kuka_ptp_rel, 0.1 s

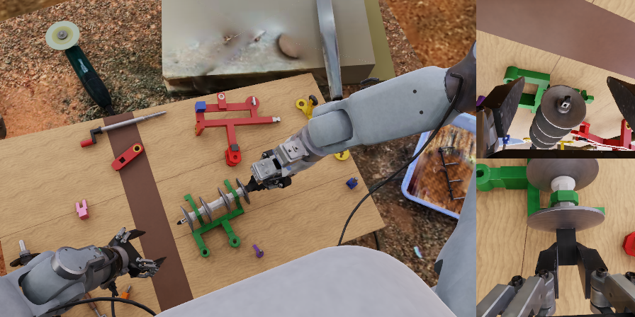R joints 20 44 -110 95 40 3 -16, 349 -122 173, 2 53 -85, 99 12 10, 17. L joints -11 -25 98 -114 127 -18 -1, 292 142 197, 16 -47 -87, 93 37 -3, 76. Camera 101 9 1213, 30 -11 -95, -35 -94 0

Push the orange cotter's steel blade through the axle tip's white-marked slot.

R: GRIP(0.0)
L: PTP_REL {A1 3.00, A2 4.39, A3 -0.12, A4 -1.33, A5 0.81, A6 2.10, A7 2.56}
L: GRIP(66.4)
